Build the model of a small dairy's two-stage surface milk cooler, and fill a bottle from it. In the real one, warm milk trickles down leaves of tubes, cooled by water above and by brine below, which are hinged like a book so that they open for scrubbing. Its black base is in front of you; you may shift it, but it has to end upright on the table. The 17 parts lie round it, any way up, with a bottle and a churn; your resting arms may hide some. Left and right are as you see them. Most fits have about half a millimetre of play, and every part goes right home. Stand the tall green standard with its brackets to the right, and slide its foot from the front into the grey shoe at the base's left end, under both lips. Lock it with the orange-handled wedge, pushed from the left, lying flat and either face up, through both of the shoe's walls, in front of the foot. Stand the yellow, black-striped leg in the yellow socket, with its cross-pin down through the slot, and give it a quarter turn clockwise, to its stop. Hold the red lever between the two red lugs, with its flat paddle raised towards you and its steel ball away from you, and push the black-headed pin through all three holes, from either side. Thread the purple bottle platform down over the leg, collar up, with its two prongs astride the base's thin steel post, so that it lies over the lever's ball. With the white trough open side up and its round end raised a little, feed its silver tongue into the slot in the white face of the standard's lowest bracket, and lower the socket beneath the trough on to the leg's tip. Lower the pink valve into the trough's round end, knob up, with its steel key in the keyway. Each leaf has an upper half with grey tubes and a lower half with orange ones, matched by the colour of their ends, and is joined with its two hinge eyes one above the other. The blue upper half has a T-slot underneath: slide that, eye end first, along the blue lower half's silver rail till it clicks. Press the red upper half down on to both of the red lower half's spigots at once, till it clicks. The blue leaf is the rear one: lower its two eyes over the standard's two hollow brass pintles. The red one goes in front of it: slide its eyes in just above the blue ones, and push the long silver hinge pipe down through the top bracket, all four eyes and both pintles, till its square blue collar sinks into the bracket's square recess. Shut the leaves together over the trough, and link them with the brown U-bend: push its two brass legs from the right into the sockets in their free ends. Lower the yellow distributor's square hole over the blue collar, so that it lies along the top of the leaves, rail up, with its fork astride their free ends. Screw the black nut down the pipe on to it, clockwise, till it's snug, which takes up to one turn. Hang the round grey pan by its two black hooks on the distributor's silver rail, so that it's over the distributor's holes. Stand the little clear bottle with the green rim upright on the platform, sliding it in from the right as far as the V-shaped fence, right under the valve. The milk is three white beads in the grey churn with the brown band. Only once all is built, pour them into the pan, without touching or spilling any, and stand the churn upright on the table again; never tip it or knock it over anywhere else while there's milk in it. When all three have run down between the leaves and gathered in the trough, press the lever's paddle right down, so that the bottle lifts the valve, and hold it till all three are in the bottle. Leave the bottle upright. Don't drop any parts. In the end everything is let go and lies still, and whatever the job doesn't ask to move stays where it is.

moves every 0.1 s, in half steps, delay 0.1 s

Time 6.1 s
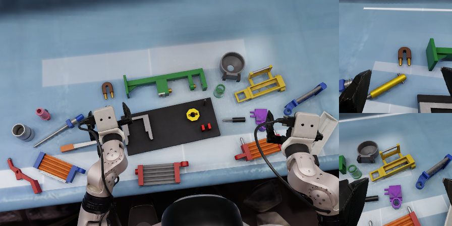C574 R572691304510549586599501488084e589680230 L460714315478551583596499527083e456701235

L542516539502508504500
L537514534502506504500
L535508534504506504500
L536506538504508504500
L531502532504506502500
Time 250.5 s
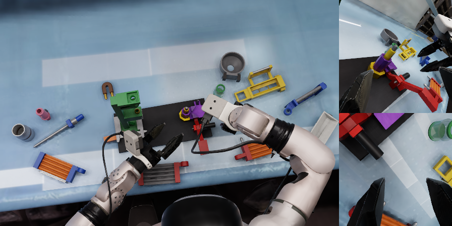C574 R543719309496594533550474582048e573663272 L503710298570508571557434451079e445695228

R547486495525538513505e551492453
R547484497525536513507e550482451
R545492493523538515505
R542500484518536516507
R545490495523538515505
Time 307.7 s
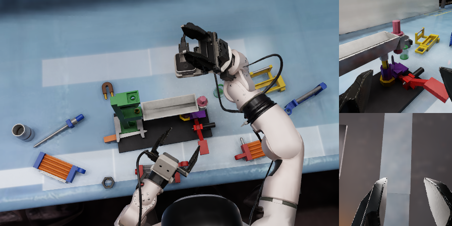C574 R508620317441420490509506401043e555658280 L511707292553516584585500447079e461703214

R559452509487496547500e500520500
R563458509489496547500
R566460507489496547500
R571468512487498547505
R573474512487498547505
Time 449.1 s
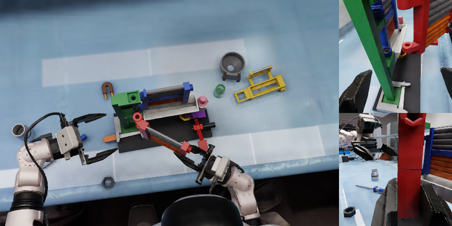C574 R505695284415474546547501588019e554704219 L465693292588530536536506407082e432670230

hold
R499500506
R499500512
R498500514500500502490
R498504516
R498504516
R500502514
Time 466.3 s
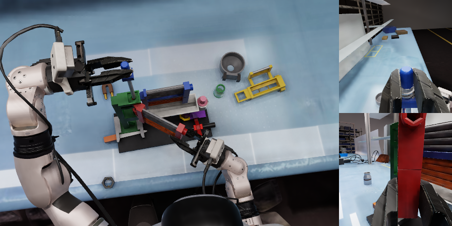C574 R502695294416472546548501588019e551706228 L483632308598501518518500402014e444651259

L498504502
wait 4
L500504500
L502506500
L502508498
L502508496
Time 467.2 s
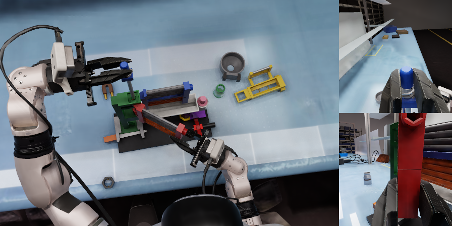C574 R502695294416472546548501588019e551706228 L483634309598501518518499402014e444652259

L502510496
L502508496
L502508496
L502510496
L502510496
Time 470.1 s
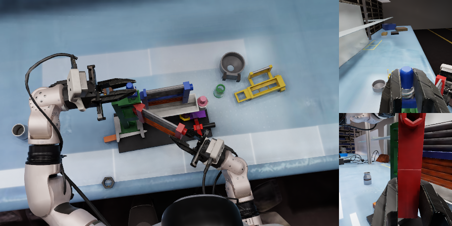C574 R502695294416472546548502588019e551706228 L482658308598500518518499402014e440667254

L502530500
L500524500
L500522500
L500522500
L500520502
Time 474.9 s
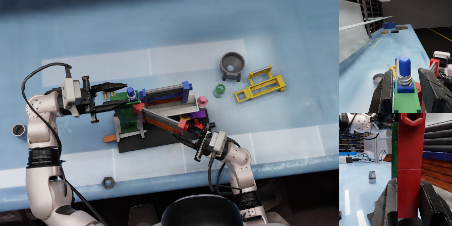C574 R503695297411472537538500592019e554706235 L477665307598500518518501402028e440670253

R510500515498482502490 L482500500
R512500519500480502490 L494500501
R508500515500484502490
R508500515498486502490
R508498515500486500490
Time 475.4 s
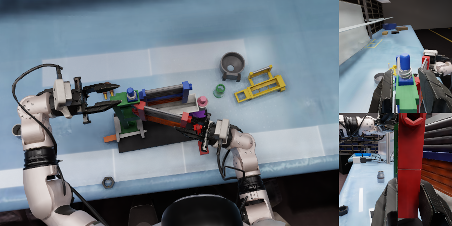C574 R504695300407471524525501597019e555704244 L473665306598499518518501402028e440669253

R508498517500484500490
R507500511498490502490
R507500513498490502490
R506498515500488500490
R506498517500486500490
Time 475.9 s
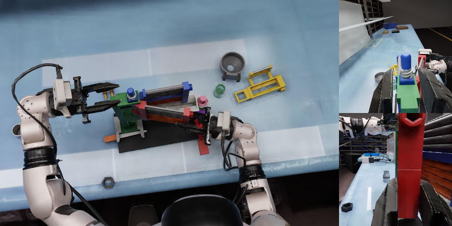C574 R505695302405471515516501599019e555702250 L473665307598500518518501402028e440669253

R507500511500490502490
R503500508
R503498506
R503498506e510496505
R503498506
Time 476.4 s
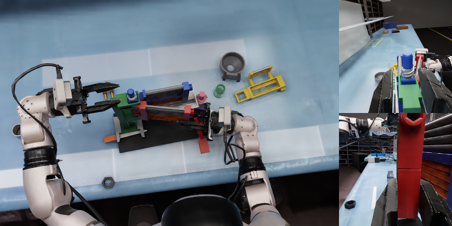C574 R506695303405471509510499600019e555700255 L473665307598500518518501402028e440669253

R501498506
R501498506
R501498506
R501500506
R502498504
R502500504
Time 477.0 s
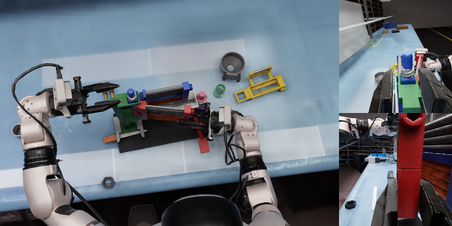C574 R506695303405471509509499600019e556700255 L473665307598500518518501402028e440669253

R502498504
R502498504
R502500504
R502500504
R502498504498502500514
R502498504498502500510
R502498504498502500507
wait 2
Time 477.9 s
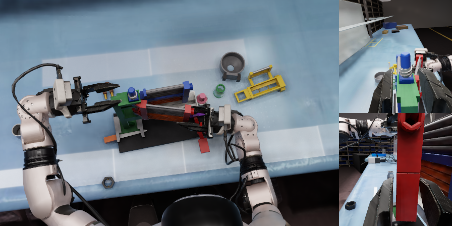C574 R506695303405471509510501600028e556700255 L473665307598500518518501402028e440669253

hold
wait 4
R514506498
R527510495
R531510495
R523506496
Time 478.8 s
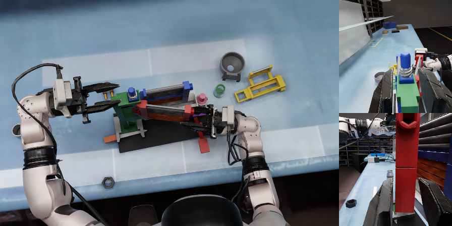C574 R508696303405471510510501599028e557700255 L473665307598500518518501402028e440669253

R518504498502500502500
R518506498
R518506498e517492506
R518504500e519490506
R515506496
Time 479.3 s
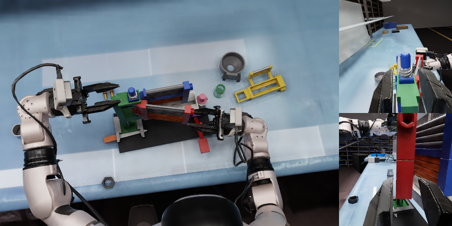C574 R513697303405470510510500599028e559699255 L473665307598500518518501402028e440669253

R510506497
R508504499
R504504498
hold
hold
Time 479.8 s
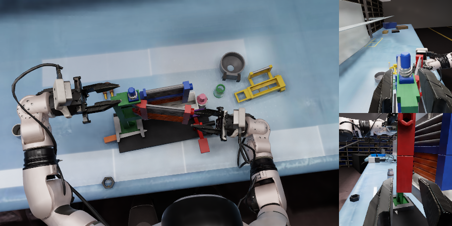C574 R515697302405470510510501599028e561699255 L473665307598500518518501402028e440669253

L477512504493490505500
L453524507487478513500
L436536511480470518500
L434544513478468518500
L440550514478466518500
L444556514478466518500
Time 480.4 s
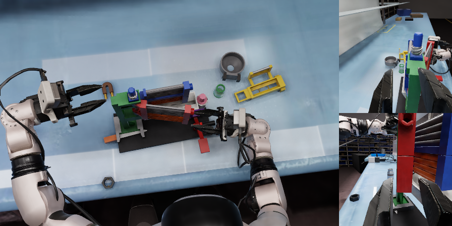C574 R515697302405470510510500599028e561699255 L462670308593513535536494407028e437667249

L456560513478466518505
L464562516480468518505
L470564517480468520505
L472564517480468520500
L474568515478466520505
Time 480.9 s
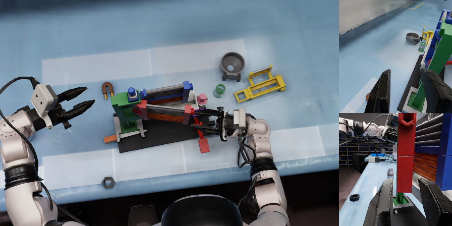C574 R515697302405470510510500599028e561699255 L453683312578532554560487421034e435667244

L478570518478466518500
L482572518480466518500
L484572518480466518500
L490578517478468518506
L494580519478468518506
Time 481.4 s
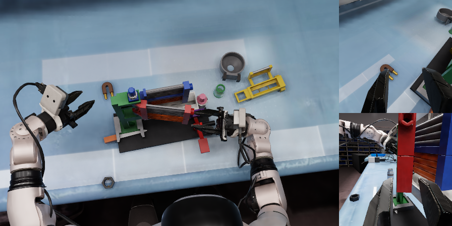C574 R515697302405470510510500599028e561699255 L448699316555552565581486442040e434668242

L502584518478468518505
L506584517480468518500
L507560513487478513500
L509550511489482509500
L509546511491484509500
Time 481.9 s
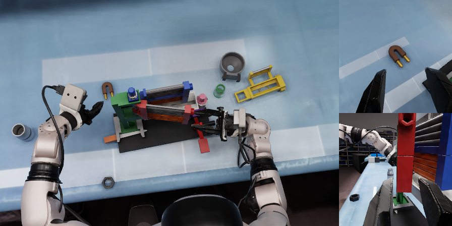C574 R515697302405470510510500599028e561699255 L449715320534567566592490463046e437673245

L511544511491484507500e520532516
L507536509493486507500e519528512
L499524508495488506500
L495518506497490506500
L499518506498492504500
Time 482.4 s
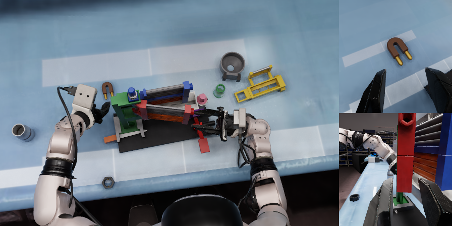C574 R515697302405470510510500599028e561699255 L452723322525572565596492472046e440678248

L503514506498494504500
L501516506498494504500
L503514506497494506500
L504516504497496506500
L504510502
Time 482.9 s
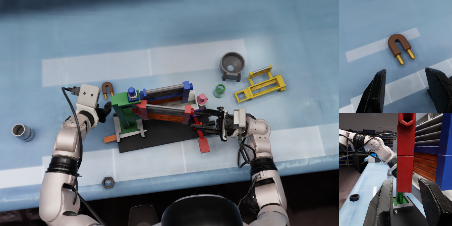C574 R515697302405470510510500599028e561699255 L453727323520574564597494477046e442680250

L500506502
hold
hold
L504500502
L504500502
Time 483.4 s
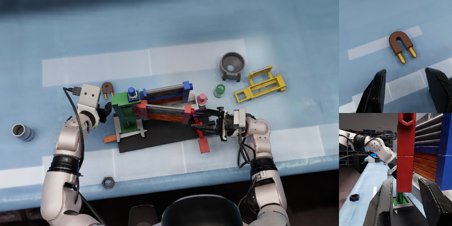C574 R515697302405470510510500599028e561699255 L452728323518575563597495478046e443680250

L504498502
hold
hold
L505510511
L506518519
L502524520
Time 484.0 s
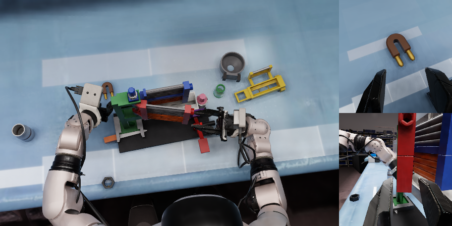C574 R515697302405470510510500599028e561699255 L454728324519574564597495477046e444681251

L495524513
L497520512
L497516510
L497512506
L496512504
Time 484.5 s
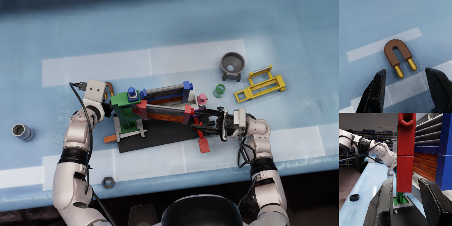C574 R515697302405470510510500599028e561699255 L455732328519574564597495477046e448682255

L499514506
L501516508
L498512504
L496508500
L498504498
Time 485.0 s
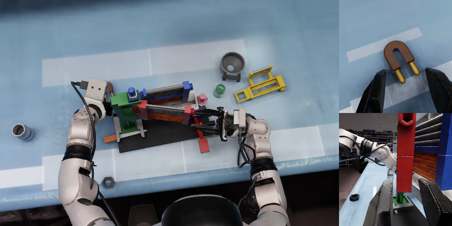C574 R515697302405470510510500599028e561699255 L455734329519574564597495478046e450682258

L498504498
hold
hold
hold
hold
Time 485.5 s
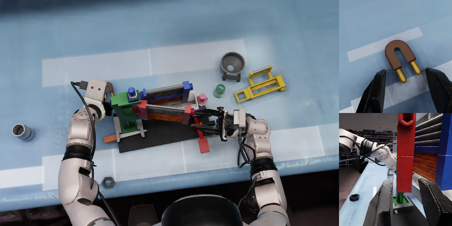C574 R515697302405470510510500599028e561699255 L455734329518574564597495478046e450682258

L500502498500500498460
L500502498500498498460
L500500498500498498466
L500502498500500500467
L500502498498500500467
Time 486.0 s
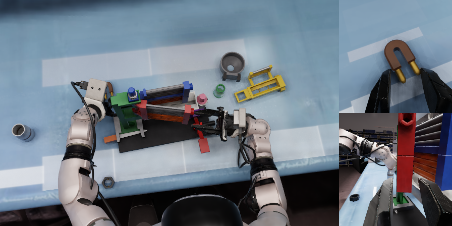C574 R515697302405470510510500599028e561699255 L455734329518574564597496477033e450682257

hold
hold
hold
hold
L492500483500506500490
L486498466500512500490
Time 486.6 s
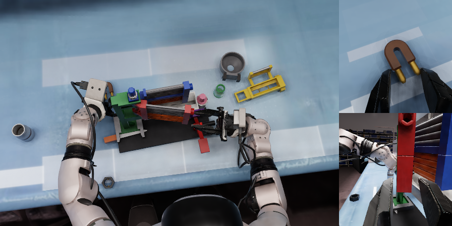C574 R515697302405470510510500599028e561699255 L454734329519575564597495477033e450682257

L487498454500518500490
L489498451500520498490
L491498451500522498490
L491498453502520498490
L497498470502514500490
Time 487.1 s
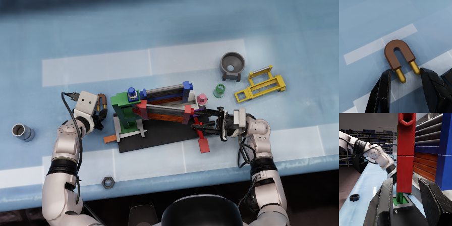C574 R515697302405470510510500599028e561699255 L449734319526575561594495466033e442681249

L497498474502514500490
L493500473500512500490
L489498471502512500490
L492498479502510500490
L494498483502508500490
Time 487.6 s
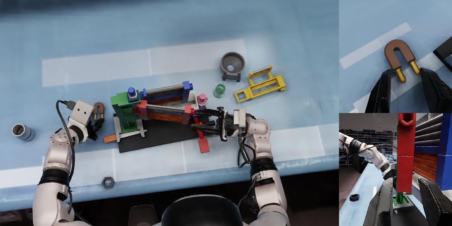C574 R515697302405470510510500599028e561699255 L448734312532575558590494458033e439680244

L494500485502506500490
L492498483502506502490
L490498483500506502490
L490500483500508502490
L491500487502506502490
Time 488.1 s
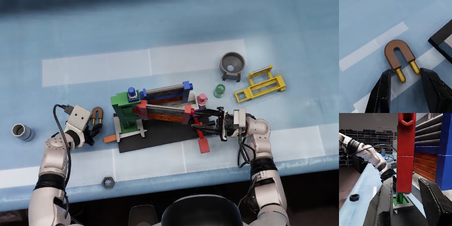C574 R515697302405470510510500599028e561699255 L447734309535575557588494454033e438679241

L493500493
L492498495
L494498497
L494498497
L494500499
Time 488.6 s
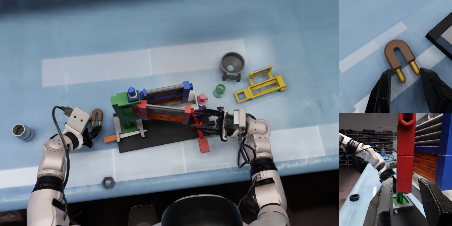C574 R515697302405470510510500599028e561699255 L447734308536574556587494452033e437679241

L494500499
L494498499
L496498500
hold
hold
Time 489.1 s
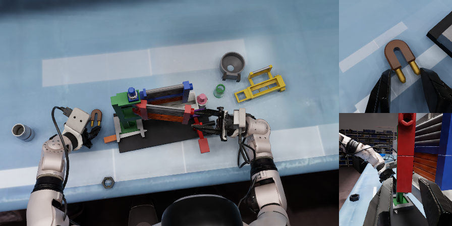C574 R515697302405470510510500599028e561699255 L446734307536575556587495452033e437679240

hold
L500500500500500500514
L500500500500500500514
L500500502500500500511
hold
hold
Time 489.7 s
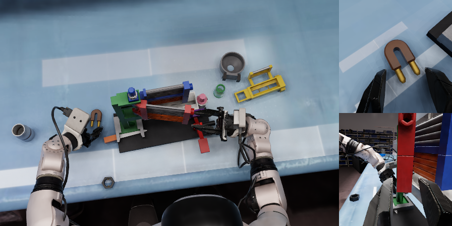C574 R515697302405470510510500599028e561699255 L446734307536575556587495452046e437679240

hold
hold
hold
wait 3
L497488492
L492478483
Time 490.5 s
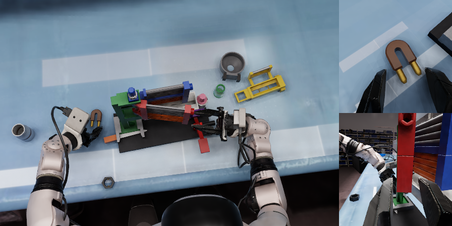C574 R515697302405470510510500599028e561699255 L445734307535575556588495452046e437679240

L492468479
L494460483
L494460485
L496462485
L499476492
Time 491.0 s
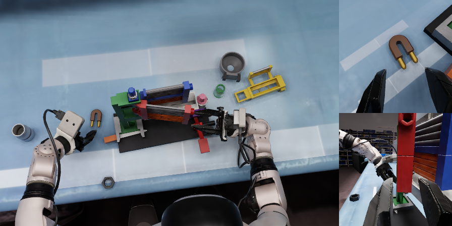C574 R515697302405470510510500599028e561699255 L443728303534575556587496451046e434674236

L502486496
L502494500
L500496500
L498496500
L498496500
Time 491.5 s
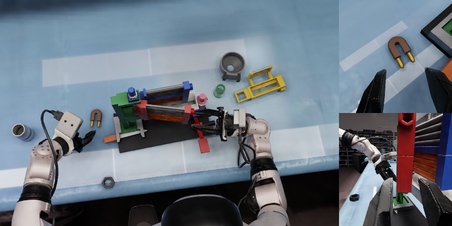C574 R515697302405470510510500599028e561699255 L443726302535575556587495451046e433672235

hold
hold
hold
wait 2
L507500509504486498505
L516502520510470499505
